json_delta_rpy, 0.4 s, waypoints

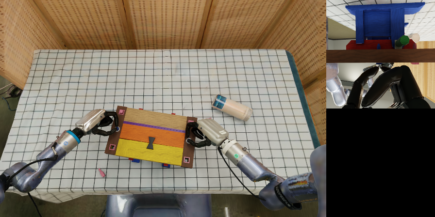R 363 -112 166, -27 89 -36, 95 30 3, 6, tips -18 102 101, -39 112 131, -40 85 90, -52 87 72, -66 87 59. L 404 146 163, -19 -93 -32, 98 -20 1, 5, tips 13 99 102, 38 108 131, 33 85 81, 45 87 64, 61 89 53. Camera 204 -32 850, 37 1 -93, 1 -100 -1

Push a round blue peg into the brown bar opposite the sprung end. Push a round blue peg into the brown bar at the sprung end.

{"right": {"position": {"x": 0.2, "y": 0.7, "z": -8.2}, "rotation": {"roll": 0.2, "pitch": 0.0, "yaw": 0.0}, "grip": 0.03, "index": {"index_x": 0.0, "index_y": 0.1, "index_z": 0.0}}, "left": {"position": {"x": 0.2, "y": -1.5, "z": -7.3}, "rotation": {"roll": 0.0, "pitch": -0.1, "yaw": -0.2}, "grip": 0.03, "ring": {"ring_x": 0.0, "ring_y": 0.0, "ring_z": -0.1}}}
